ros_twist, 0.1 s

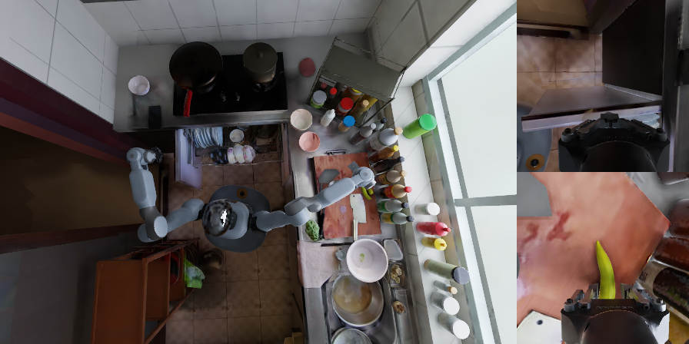R 380 -756 50, 18 -39 -90, 71 -58 39, 36. L 289 460 55, 30 8 -95, 92 24 31, 0. Camera 62 -198 1366, 18 5 -98, 20 -98 -1

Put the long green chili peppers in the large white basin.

right_twist: {linear: {x: 0.000, y: 0.000, z: 0.000}, angular: {x: 0.00, y: 0.00, z: 0.00}}
right_gripper: {position: 0.031}
left_twist: {linear: {x: 0.000, y: 0.000, z: 0.000}, angular: {x: 0.00, y: 0.00, z: 0.00}}
left_gripper: {position: 0.000}
